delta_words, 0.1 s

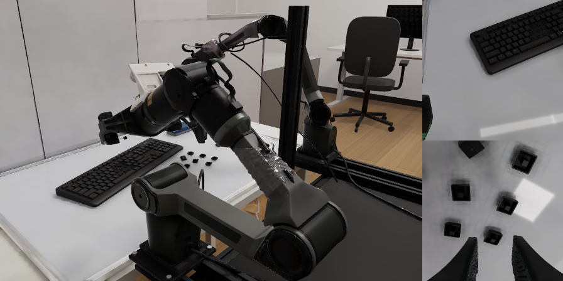R -31 398 1045, 14 99 -2, 17 -1 99, 24. L -153 227 631, -56 55 62, 76 5 64, 100. Camera 480, 0 36 93, 100 0 0

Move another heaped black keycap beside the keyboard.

R right 12 up 3 away 31 tipaway 1 ccw 4 tipleft 1 close 1 L right 0 tipaway 0
